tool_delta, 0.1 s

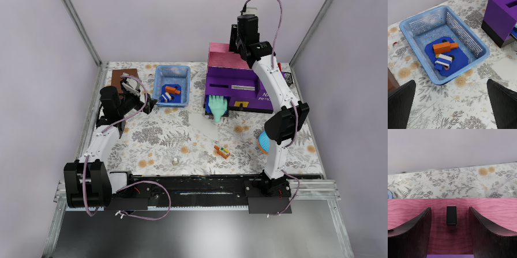R 205 604 736, 7 41 91, 100 0 -8, 45. L -188 729 552, 54 21 82, 84 0 -55, 92. Camera 940, 2 88 47, 100 -2 0

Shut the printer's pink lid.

R502500498500500501493 L500500500500500500501
